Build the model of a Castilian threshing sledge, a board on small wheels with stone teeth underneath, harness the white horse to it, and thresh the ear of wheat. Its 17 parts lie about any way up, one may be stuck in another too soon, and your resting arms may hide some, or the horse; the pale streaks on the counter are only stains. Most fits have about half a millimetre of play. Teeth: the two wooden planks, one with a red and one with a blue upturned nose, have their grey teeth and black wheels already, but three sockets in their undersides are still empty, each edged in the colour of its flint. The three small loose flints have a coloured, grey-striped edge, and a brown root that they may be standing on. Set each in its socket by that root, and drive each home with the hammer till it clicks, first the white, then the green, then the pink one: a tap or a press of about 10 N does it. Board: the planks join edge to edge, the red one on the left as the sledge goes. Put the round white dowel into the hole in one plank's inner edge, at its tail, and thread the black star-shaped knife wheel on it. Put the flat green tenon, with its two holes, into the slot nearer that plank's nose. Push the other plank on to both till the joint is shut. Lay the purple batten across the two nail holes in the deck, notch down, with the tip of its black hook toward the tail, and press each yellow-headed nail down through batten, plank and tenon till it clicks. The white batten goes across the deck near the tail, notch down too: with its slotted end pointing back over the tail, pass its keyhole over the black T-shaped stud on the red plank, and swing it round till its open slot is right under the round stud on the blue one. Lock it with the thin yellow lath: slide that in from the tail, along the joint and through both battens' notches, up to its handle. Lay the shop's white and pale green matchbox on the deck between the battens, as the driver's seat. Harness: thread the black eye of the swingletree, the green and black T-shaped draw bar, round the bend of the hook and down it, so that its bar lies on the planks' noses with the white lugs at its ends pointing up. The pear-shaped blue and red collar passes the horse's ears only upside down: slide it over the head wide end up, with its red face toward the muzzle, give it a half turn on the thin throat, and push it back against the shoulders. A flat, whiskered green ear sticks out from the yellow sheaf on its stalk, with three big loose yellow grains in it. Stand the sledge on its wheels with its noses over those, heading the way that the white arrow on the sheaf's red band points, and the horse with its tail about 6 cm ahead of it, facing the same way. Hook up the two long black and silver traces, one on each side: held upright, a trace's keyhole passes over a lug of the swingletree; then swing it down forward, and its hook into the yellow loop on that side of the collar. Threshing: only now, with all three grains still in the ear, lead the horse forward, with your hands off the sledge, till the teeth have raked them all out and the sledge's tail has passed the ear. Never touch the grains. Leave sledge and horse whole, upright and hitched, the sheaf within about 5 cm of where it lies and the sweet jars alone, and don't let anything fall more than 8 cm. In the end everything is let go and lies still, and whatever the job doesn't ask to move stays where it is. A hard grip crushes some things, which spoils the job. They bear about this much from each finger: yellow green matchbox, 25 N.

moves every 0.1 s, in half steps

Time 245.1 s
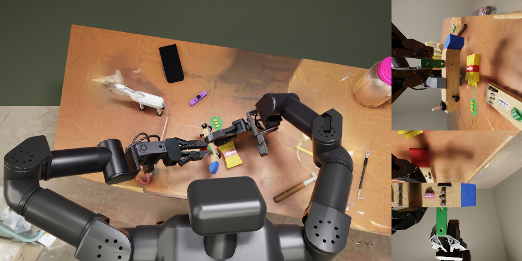C571 R513797339409530472468405501046e597722313 L514778329587545519473510596019e394698287

L498506500
L496506499
L498510500498502498490
L498514502494502497490
L498516500498500500490
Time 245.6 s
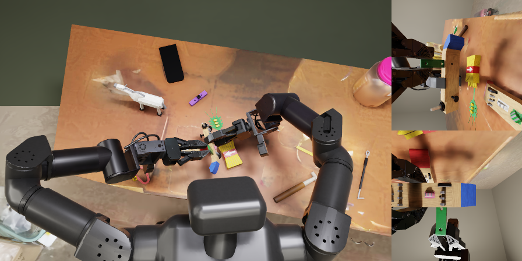C571 R513797339409531471467405501046e597722313 L514779329588543518475512596019e394699288

L500516498504498501490
L501516496506498503490
L501516496503498507490
L502516498499500506490
R498496500 L502518500495502505490
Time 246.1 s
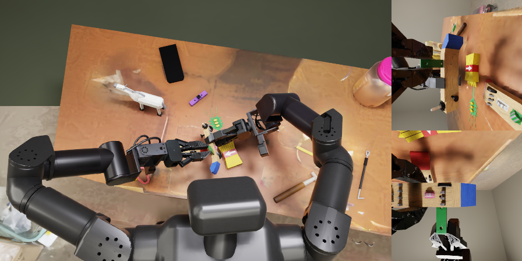C571 R514798339410532472466406501046e597722313 L515780329588544520473510596019e395700288

R496494501 L500500500500500500490
R494492499 L500500500500500500490
R494494499
R496498499
hold
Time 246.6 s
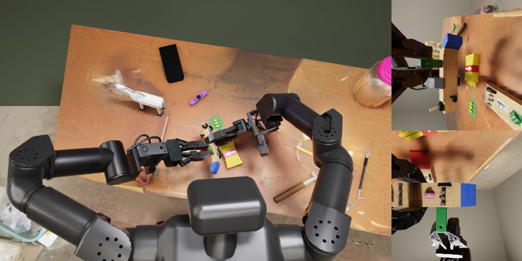C571 R514797339409531472467406501046e597722313 L515781329588544520473510596019e395700289

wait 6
L498506500498502498490
L496508501497502495490
L498510500500500498490
L500512498504498499490
L500510498504498503490
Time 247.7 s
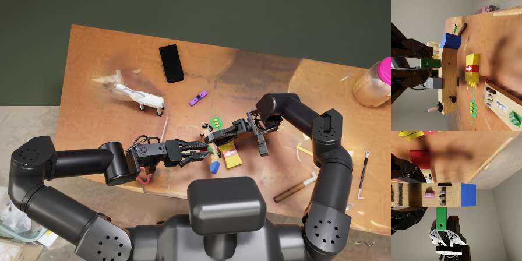C571 R513797340409530472468405501046e597722313 L515782329589542520474510596019e395702289

L500510498503498505490
R506508499 L504502499501502504490
R508506499 L504502501495502503490
R506504501 L504502503494502499490
R504502501 L503504505497502495490
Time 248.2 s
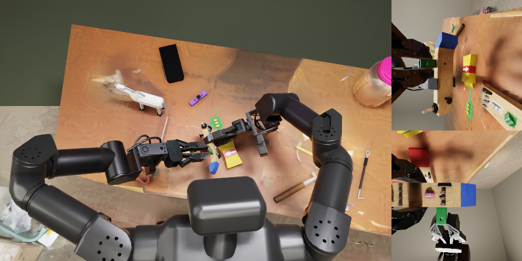C571 R513797339409530471468405501046e597722313 L515783329588543518474512596019e396702290

R504502503 L502506502501500496490
L502504500507498497490
L502502500506498501490
L502504498503498505490
L504504501501500504490
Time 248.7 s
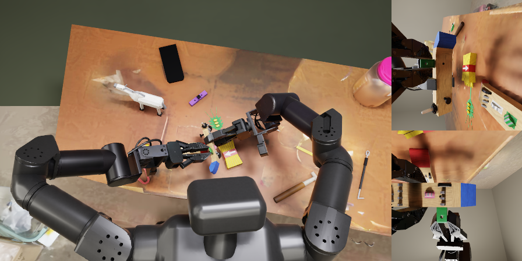C571 R513797339409531471468405501046e597722313 L515784329588543521473509596019e396703290

L504504503498502502490
L501504504494502499490
L499506504494502497490
L500506502500500498490
L502508500506498499490
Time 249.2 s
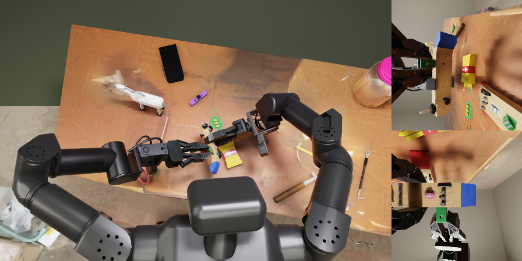C571 R513798340409531472467406501046e597722313 L516785329589542519474511596019e397703291

L502508498506498501490
R496496497 L502508498503498505490
R496496497 L502508500499500504490
R494494497 L500508500495502503490
R492494499 L500510502496502501490
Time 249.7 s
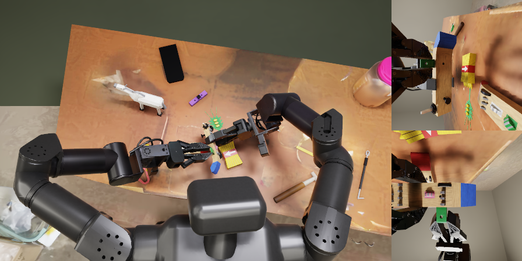C571 R514798340410532472466406501046e597722313 L517786329588543519474511596019e397704292

R492492499 L500510502496502499490
R492492497 L500512500498500498490
R490492496 L498514498504498499490
R490490496 L498512498504498503490
R488488496 L498510498
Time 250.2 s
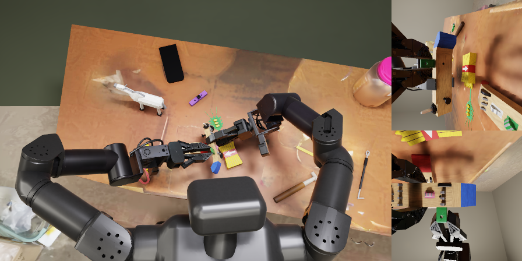C571 R515799340410533472465406500046e597722313 L517787329589541520474510596019e398705292

R488488496 L498508500
R488488496 L498508500
R488488496 L498508500
R488488496 L498508500
R488488498 L498508500
R488488498 L498508500
R488488496 L496508499
R488488496 L496508499
R488488496 L496508499
R488488496 L496508499
R488488496 L496508499
R488488496 L496508499
R488488496 L496508499
R488488496 L496508499497500504514
R488488496 L496508499497500504508
R488488496 L498508500499500504505
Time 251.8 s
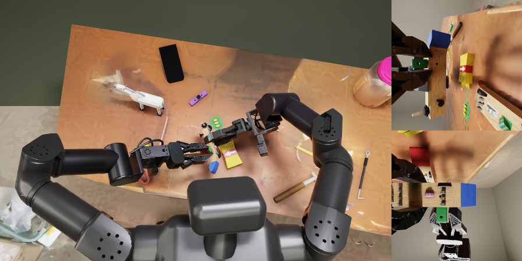C571 R513796340409530472468405501046e597722313 L516788329588543520473511596026e398705292

R504506499
R504506501
R502504500
R502504498 L486490498
R502506498 L473484494
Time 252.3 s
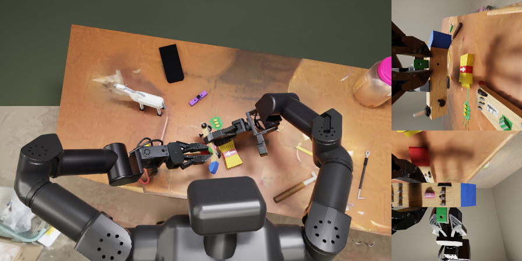C571 R512796339409530471468405501046e597722313 L516787329588543519474511596026e397704292

R504506501 L468486497
R506506501 L480490501
R506506501 L484492500502500500509
R506506501 L484492498500500500509
R506506501 L482492499500500500507
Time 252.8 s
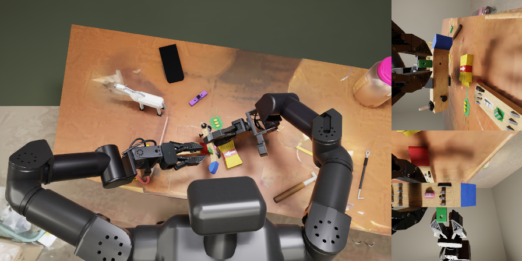C571 R512796339409530471468405501046e597722313 L510785328588543519474510596033e393702286

R506506501 L484492500
R506506501 L484494500
R506506501 L486494498
R504506501 L486494498
R504506501 L492496499
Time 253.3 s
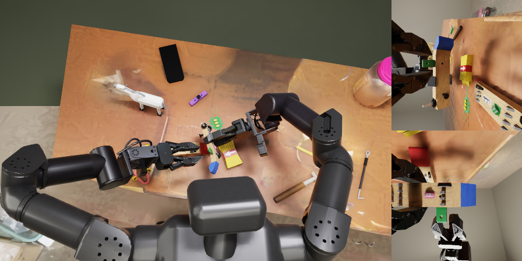C571 R512796339409530471468405501046e597722313 L507783327588543519474510596034e391701283

R504504501 L496498501
R504504501
hold
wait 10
L500506500500500502500e501500504
L498520502498504510500e506498513
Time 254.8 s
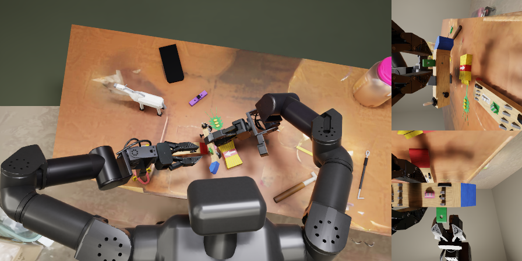C571 R513797339409531471468405501046e597722313 L507784327588543519474510596034e391701282

L497538506497508520500e514494526
L494546515498510526500e522490540
L487552518499512532500e531484549
L480556523498514540500e536480556
L473552528497514544500e543478559
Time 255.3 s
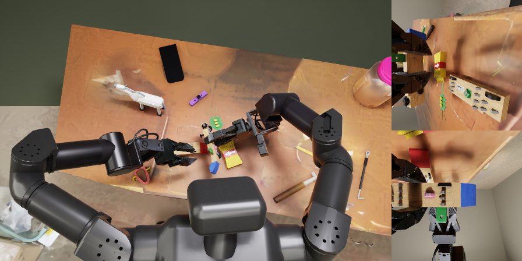C571 R513797339409531471468405501046e597722313 L501800329571570508481508598034e398698293

L468540534499514542500e548476558
L462532535501514543500e550474556
L460520534501512543500e551474552
L463508533502510541500e551474546
L467498531503508535500e548476540
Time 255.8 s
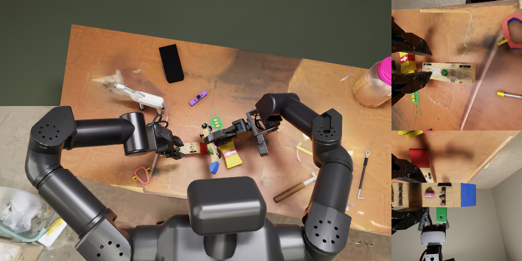C571 R513797339409531471468405501046e597722313 L489807336539592502489503599034e409692305

L473492528504506529500e542480531
L480490521503504523500e533486523
L492492515502502512500e522492516
L501494508e509496505
L503498505
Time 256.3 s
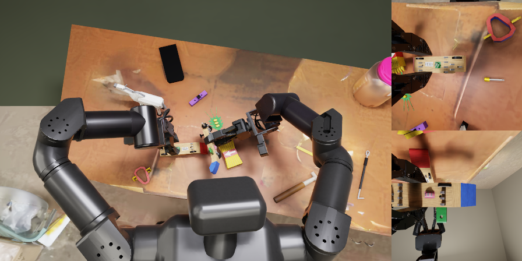C571 R513797339409531471468405501046e597722313 L485806339526597502491500600034e415689310

L504498503
hold
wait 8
L498516502500500500536
L498532502500500500536
L495542495498500500528
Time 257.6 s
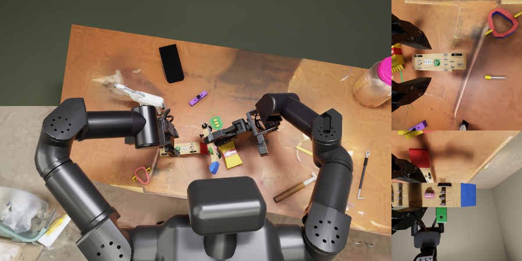C571 R513797339409531471468405501046e597722313 L485809341526596503491499600063e415690310

L495542493498500500511
L495528493
L499512494
L501504496
L498514498
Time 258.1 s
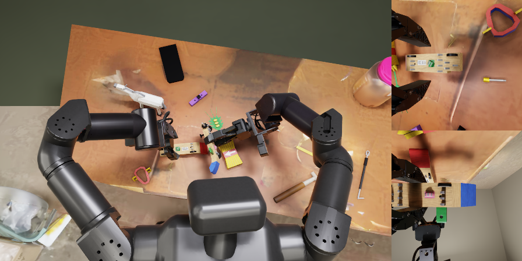C571 R513797339409531471468405501046e597722313 L484813340526596503490500600070e416693311

L496522497
L497520495
L499516496
L503516496
L501516496
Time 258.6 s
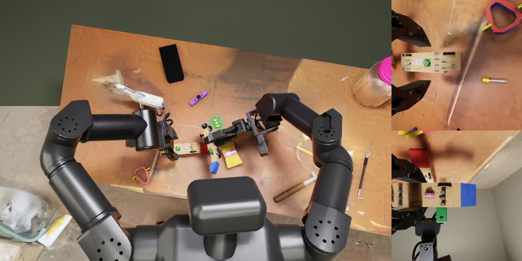C571 R513797339409531471468405501046e597722313 L484817341526596503490499600070e417695311

L501516496
L501518496
L501518494
L501512494498502502460
L499506496498500500460
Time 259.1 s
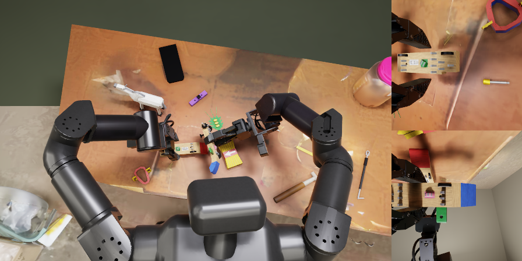C571 R513797339409531471468405501046e597722313 L485819340526596503491500600054e418697312

L498502498500500500460
L498502498500500500460
L499502496500500500460
L499502496500500500460
L499504496
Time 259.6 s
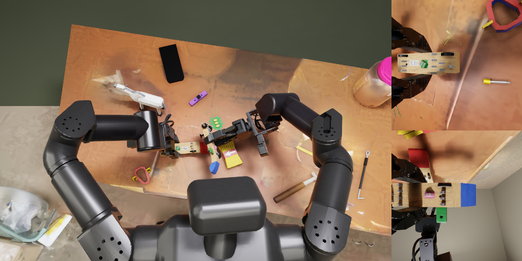C571 R513797339409531471468405501046e597722313 L485819341526596503491499600046e418696312

L499504496
L499502496
L499502496
L499504496
L499504496
L499502496
L499502496
L499504496
L499504496
L499502496
L499502496
L499504496
L499504496
L499502496
L499502496
L499502496
L499504496
L499504496
L499502496
L499502496
L499502496
L499502496
L499502496
L498502498
L498470498
L500438500
L504416511
L505412517
L504446513
